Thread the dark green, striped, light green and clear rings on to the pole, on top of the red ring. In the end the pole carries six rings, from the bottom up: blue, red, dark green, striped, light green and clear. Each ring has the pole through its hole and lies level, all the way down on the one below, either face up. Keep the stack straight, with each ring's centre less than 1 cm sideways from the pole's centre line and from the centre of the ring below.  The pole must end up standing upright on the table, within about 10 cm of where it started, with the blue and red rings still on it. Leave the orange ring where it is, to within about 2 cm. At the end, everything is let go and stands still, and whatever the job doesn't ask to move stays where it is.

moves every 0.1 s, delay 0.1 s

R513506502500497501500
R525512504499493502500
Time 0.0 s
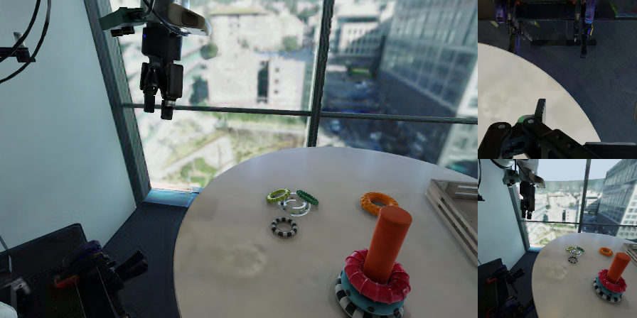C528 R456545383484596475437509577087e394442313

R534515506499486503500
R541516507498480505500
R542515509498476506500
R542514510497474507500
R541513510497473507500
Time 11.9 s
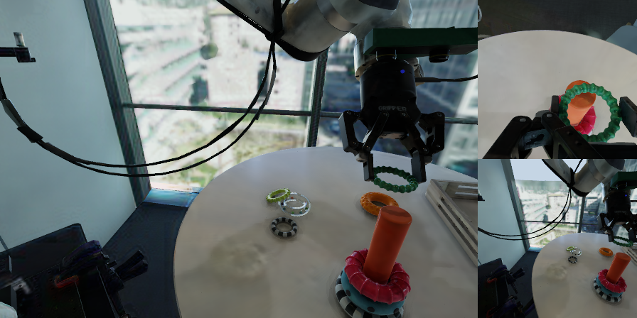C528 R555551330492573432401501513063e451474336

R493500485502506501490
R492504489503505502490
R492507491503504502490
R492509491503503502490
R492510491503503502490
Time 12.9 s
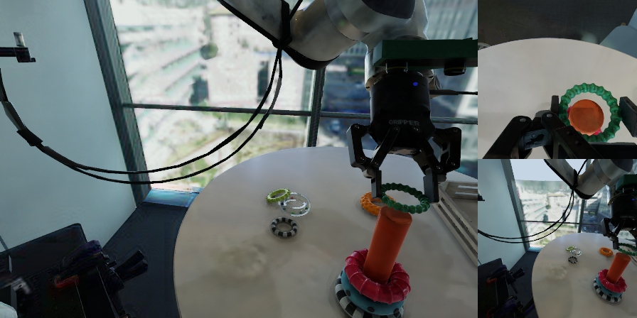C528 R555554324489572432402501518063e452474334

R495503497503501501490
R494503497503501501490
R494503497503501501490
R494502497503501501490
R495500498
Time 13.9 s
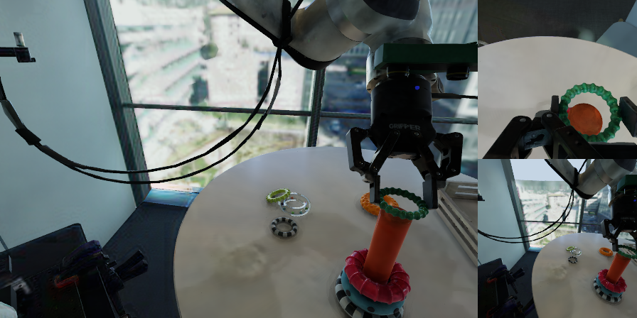C528 R553555322487574434402501519063e452473333

hold
hold
R501501499
R502501499
R502500499
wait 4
R503501501499500499490
R505502502499500498490
R504504502
R504506501498500497490
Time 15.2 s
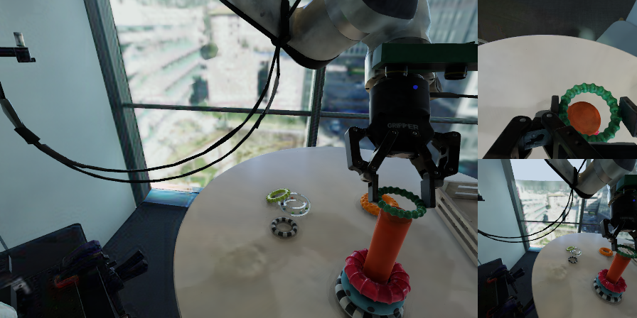C528 R553555323488574434402501519063e451473333

R503509500498501498490
R502511499498501498490
R501513499498501498490
R501513499498501498490
R501513499497501498490
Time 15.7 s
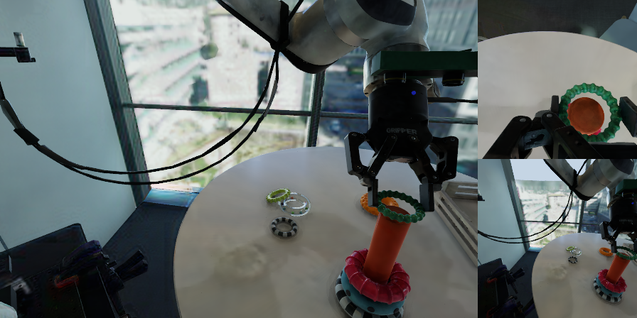C528 R554557323489575435402501518063e451473333

R501512499497502498490
R501515499497502498490
R502519499498501498490
R502526499498501498490
R502532499498501498490
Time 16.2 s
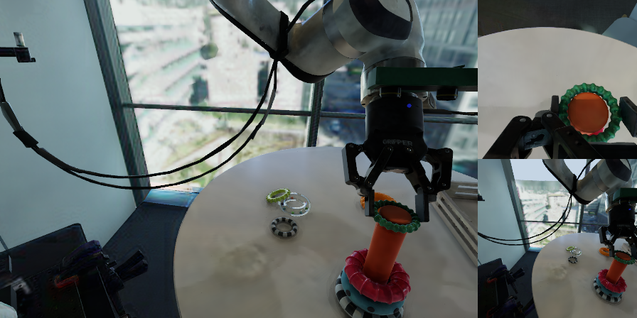C528 R554562323489575434402501518063e452474334

R501536498498502498490
R501538498498502498490
R501536498498502498490
R501532499498501498490
R502527499498501498490
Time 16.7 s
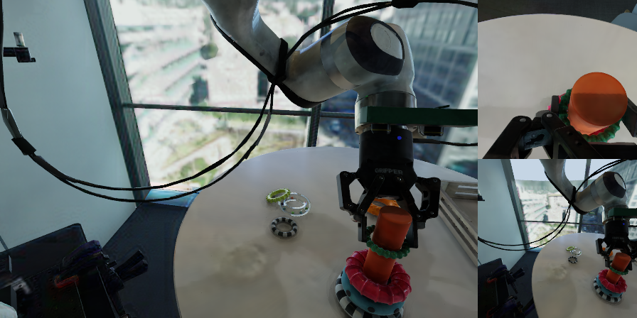C528 R553575323489575434402501518063e455478334

R502517499498501498490
R502514498498502498490
R502512498498502498490
R502512499498502498490
R502513499498501498490
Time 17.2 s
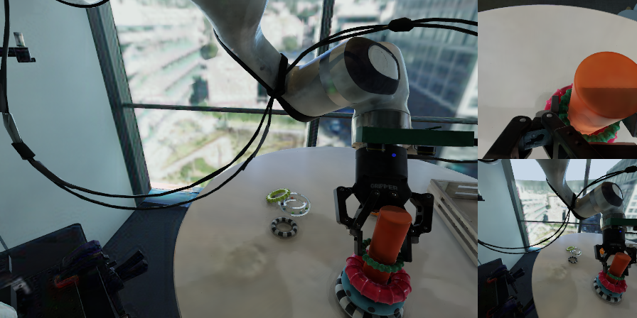C528 R553581323489575434402501518063e456481335

R502513499498501498490
R502513499498501498490
R502511498498501498490
R502508498498502498490
R502506498498502498490
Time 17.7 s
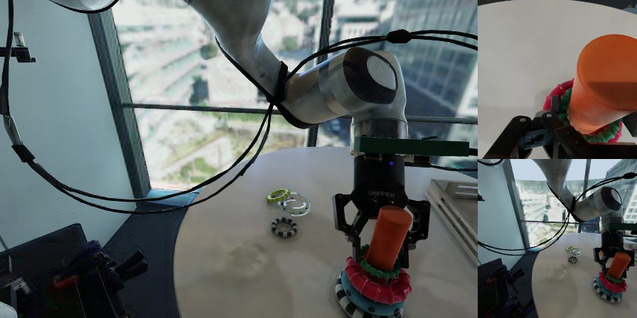C528 R553584323489575434402501518063e457482335

R502504498498501498490
R502503499498501498490
R502503499498501498490
R502503498498501498490
R502502498
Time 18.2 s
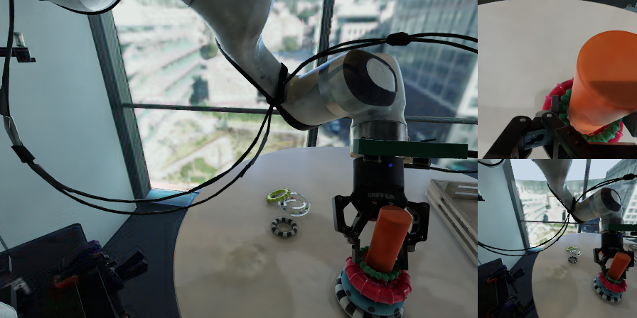C528 R553585323489575434402502518063e457482335

R502502499
hold
hold
hold
hold
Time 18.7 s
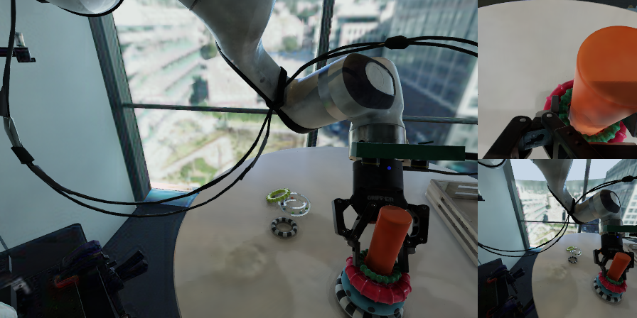C528 R554586323490574433402503519063e458483336

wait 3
R501499500500500500525
R500499500500500500525
R500499501500500501525
R500498501500500501518
R500495514500500501509
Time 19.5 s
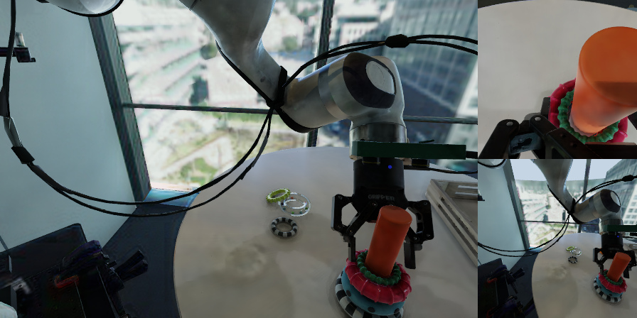C528 R554586323490574433402504519083e458483336

R500493527
R497492538
R493493544
R489496546
R486499546499502502500
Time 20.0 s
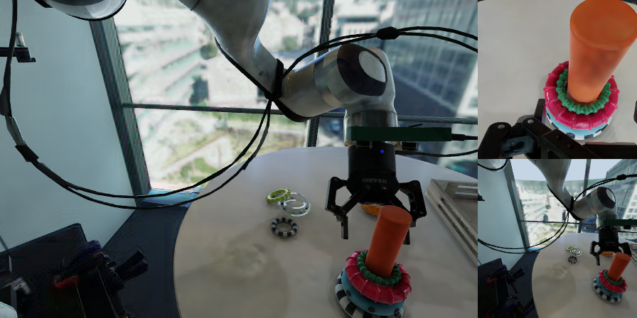C528 R555583333492574433401504517088e457485339

R483502544500503503500
R481503543500503503500
R480505542500503503500
R479506541500503502500
R477507540500502502500
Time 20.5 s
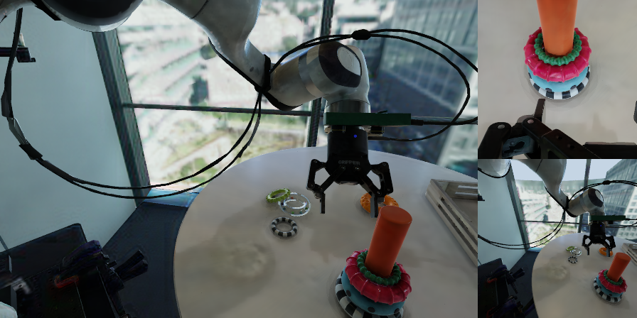C528 R549583349491574433401503517088e456488345

R475508540500502502500
R473508539500502502500
R472509538500503503500
R471510537500503503500
R471511536500503503500
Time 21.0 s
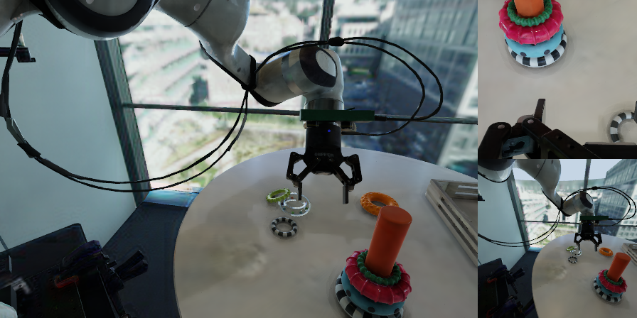C528 R542587364490574433401502517088e454491350

R478508525500502502500
R479508522
R479508519
R479508518500503502500
R482506514500503502500
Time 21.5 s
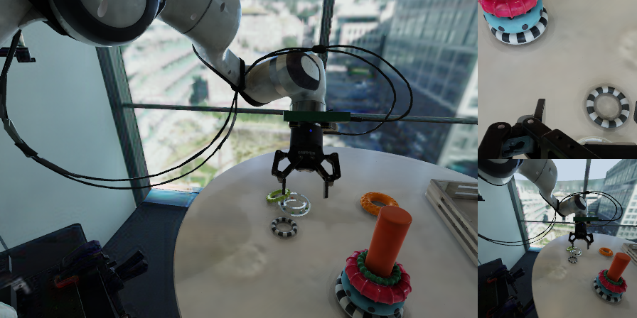C528 R535590373490574433401502517088e453493354

R483507511500502502500
R484507508
R484507506
R484508505
R484508504
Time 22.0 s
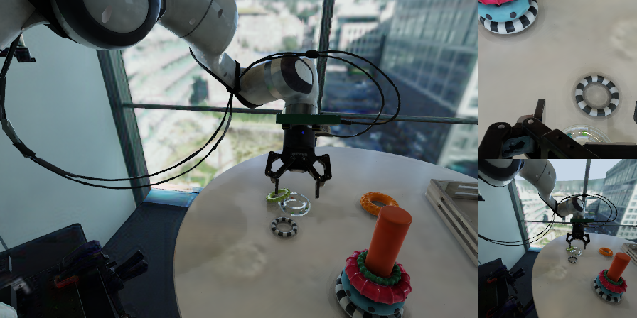C528 R532593377490574434401502517088e452494355

R484508504
R484508504
R486507504
R488505503
R490504503
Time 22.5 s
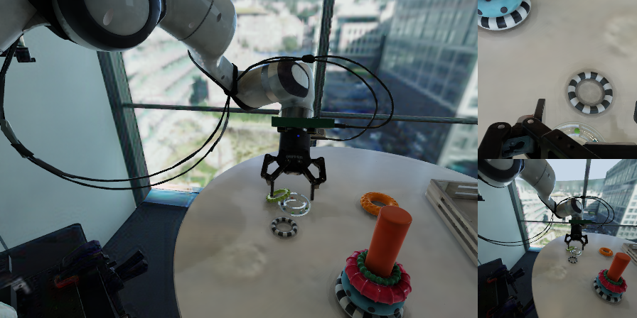C528 R529595377489573433402501517088e452495356

R491503502
R491503502
R491503502
R493501501
R495499500
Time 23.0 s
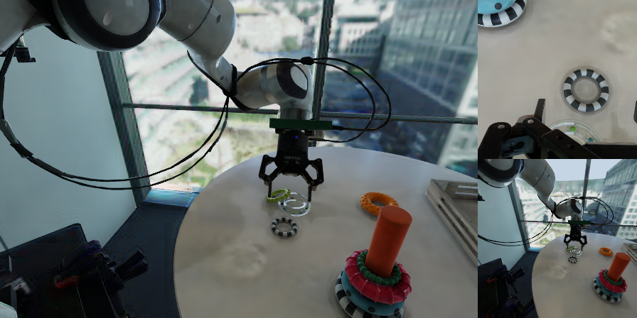C528 R528596378488574434402500518088e451495356

R498497499
R499496498
R500496498
R500496499
R500497499
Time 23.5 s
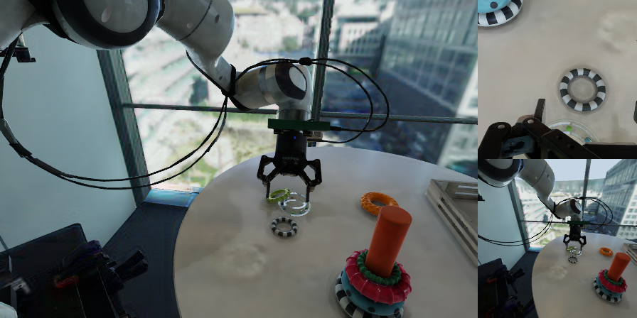C528 R527596378488574434402500519088e451494356

hold
hold
hold
hold
hold
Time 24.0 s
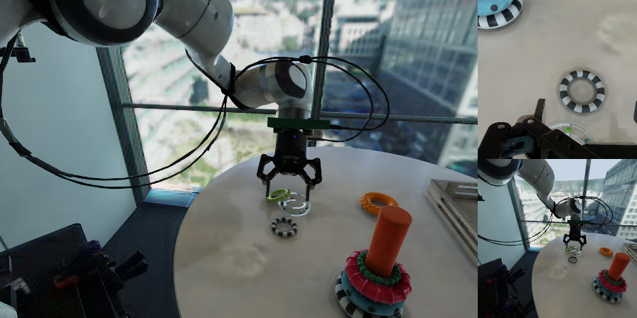C528 R527596378488574434402500519088e451493356

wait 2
R498510493
R497517486
R496518484
R495517483
R495514484
R496511486
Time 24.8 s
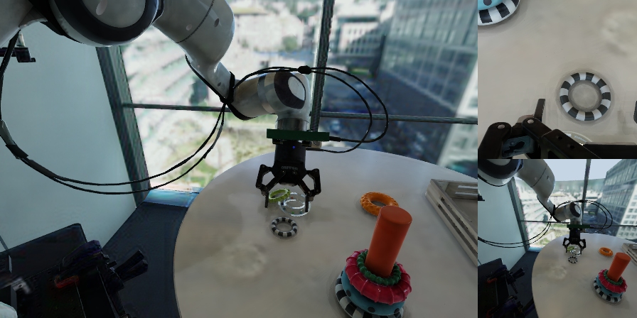C528 R526602374488574433402500518088e451493356

R497507489
R498505491
R499504492
R499505492
R500505492
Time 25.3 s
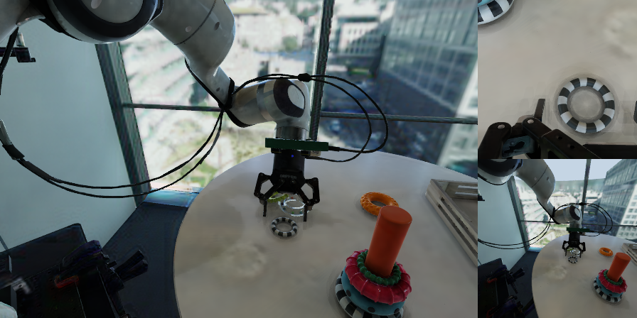C528 R525605371487574434402499518088e451492355

R500505492
R500504492
R500502494
R501500495
R501499497
